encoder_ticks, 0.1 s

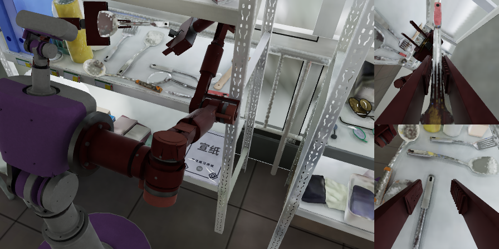R joints -4 89 87 -58 54 111 -76, 722 -65 100, -3 72 -69, 98 15 11, 43. L joints 18 100 -75 -106 -45 73 -105, 642 63 225, 50 -86 -7, 45 19 87, 14. Base. Head 0 46. Camera -346 -618 867, 64 28 -71, 40 -92 0
1998,3066,3035,1389,2661,3306,1188,43,2255,3188,1191,845,1534,2876,855,14,0,0,2048,2048,2568

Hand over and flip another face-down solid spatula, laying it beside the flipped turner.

1994,3079,3069,1399,2689,3305,1083,44,2255,3188,1191,845,1534,2876,855,0,0,0,2048,2048,2567
